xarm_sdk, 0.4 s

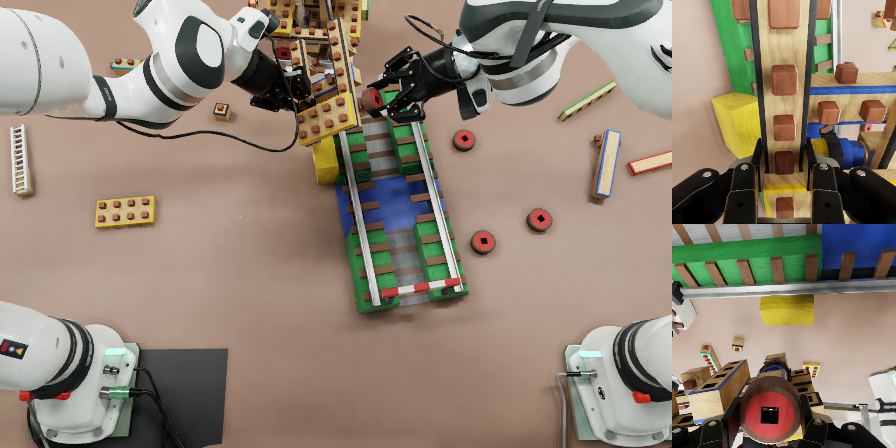R 452 -45 246, -1 80 -60, -100 -6 -7, 52. L 475 90 195, 0 -61 -79, 0 -79 61, 32. Camera -93 19 1035, 35 1 -94, 0 -100 -1
right.set_servo_cartesian([452.2, -45.0, 246.1, -173.3, 52.7, -81.0])
right.set_gripper_position(498)
left.set_servo_cartesian([474.6, 90.3, 194.5, 142.1, 0.2, 0.1])
left.set_gripper_position(304)

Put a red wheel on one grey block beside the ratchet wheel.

right.set_servo_cartesian([452.5, -40.4, 246.4, -176.7, 53.8, -83.6])
right.set_gripper_position(114)
left.set_servo_cartesian([473.0, 86.4, 196.2, 141.9, 0.2, -0.2])
left.set_gripper_position(4)
